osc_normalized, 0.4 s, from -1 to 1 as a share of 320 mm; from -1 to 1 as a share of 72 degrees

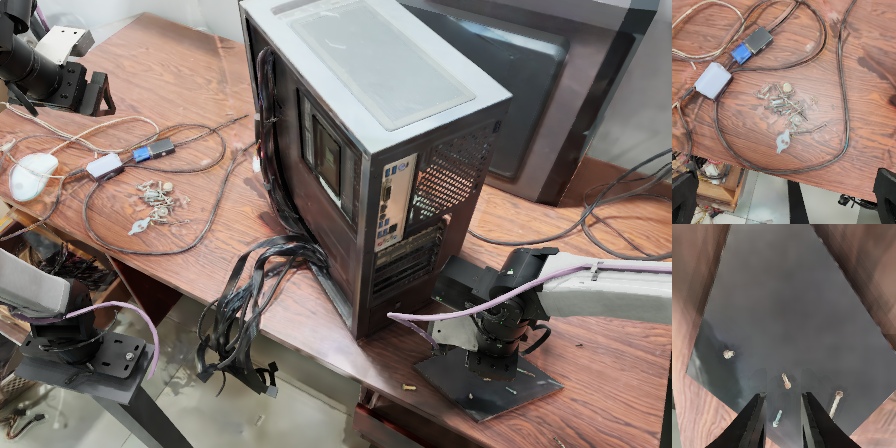R 109 -176 60, -3 -5 -100, 100 -7 -2, 17. L 283 521 314, 49 -1 -87, 0 -100 1, 90. Camera -244 -18 827, 60 14 -79, 23 -97 0

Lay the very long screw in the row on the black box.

[0.058, -0.131, -0.074, 0.000, 0.000, -0.075, 0.64, 0.000, 0.000, 0.000, 0.000, 0.000, 0.000, -1.00]
